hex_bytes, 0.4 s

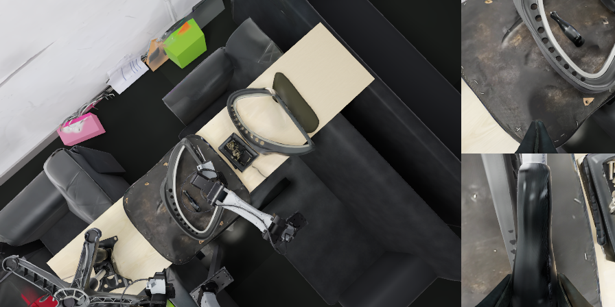R -76 1303 -4, -9 96 28, 89 -4 45, 30. L -261 1181 -373, -1 72 69, 100 -1 3, 0. Camera 1466, 0 100 8, 100 0 0

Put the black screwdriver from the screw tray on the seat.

76C5D38047B67367D6FFF800800800800800800FFF
